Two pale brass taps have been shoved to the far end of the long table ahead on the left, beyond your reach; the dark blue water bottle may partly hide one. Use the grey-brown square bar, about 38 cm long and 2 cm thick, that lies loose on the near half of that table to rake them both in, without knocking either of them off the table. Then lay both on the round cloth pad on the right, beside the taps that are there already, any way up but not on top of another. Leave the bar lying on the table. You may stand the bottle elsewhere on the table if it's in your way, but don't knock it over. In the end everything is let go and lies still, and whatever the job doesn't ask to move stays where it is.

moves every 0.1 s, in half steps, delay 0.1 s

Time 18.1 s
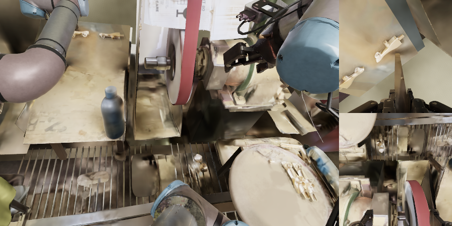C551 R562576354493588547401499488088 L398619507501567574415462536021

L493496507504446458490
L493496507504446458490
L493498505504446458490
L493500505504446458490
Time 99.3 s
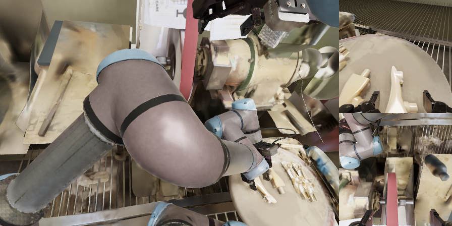C551 R536549346493588548401499486088 L615670310536568437413500450070

L502450502
L502450502
L502450502500500500506
L502450502500500500506
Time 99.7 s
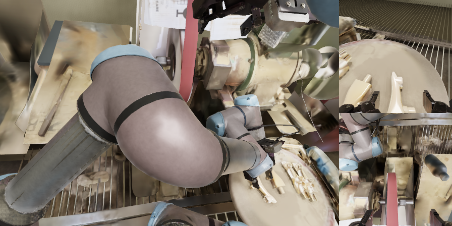C551 R536549346493588548401499486088 L615665310536568437413500450070

L502460502500500500506
L502470502500500500506
L502480502
L502488500
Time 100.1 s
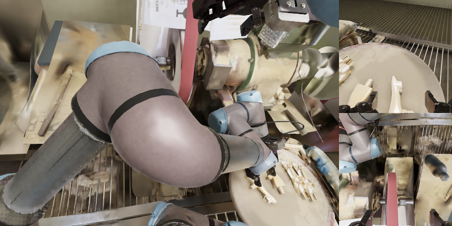C551 R536549346493588548401499486088 L615661310536568437413500450076

L502490502
L502492500
L502494502
L502496500
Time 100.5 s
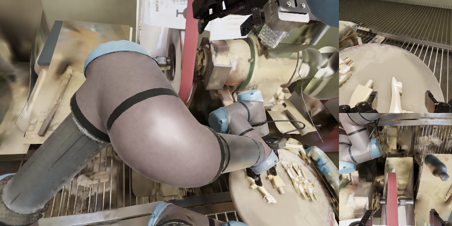C551 R536549346493588548401499486088 L615660311536568437413500450076

L500498500
hold
hold
hold
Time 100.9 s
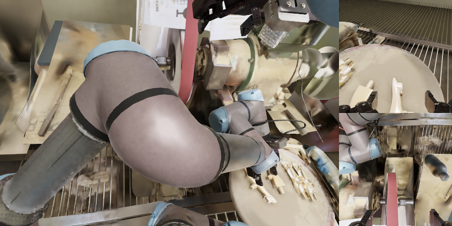C551 R536549346493588548401499486088 L615659311536568437413500450076

hold
hold
hold
hold
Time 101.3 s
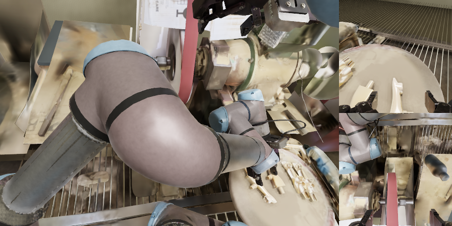C551 R536549346493588548401499486088 L615659311536568437413500450076

hold
hold
hold
hold
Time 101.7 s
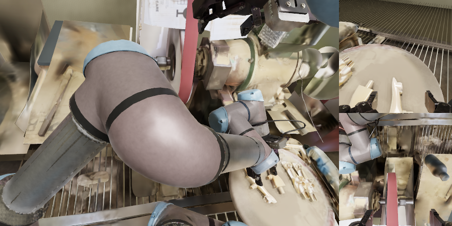C551 R536549346493588548401499486088 L615659311536568437413500450076

hold
hold
hold
hold
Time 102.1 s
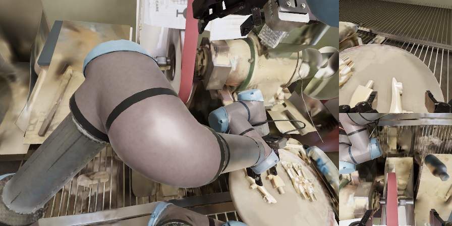C551 R536549346493588548401499486088 L615659311536568437413500450076

done
